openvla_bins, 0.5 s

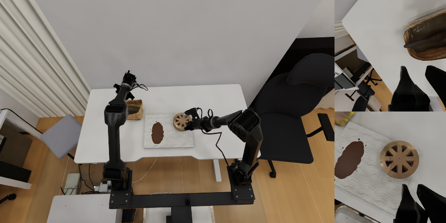R 148 79 1115, -21 8 97, 90 -37 23, 22. L -295 -91 1177, -39 43 81, 81 58 8, 37. Camera 1166, -3 -51 -86

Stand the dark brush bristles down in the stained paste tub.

128 128 128 128 128 128 55 126 132 134 146 112 60 96
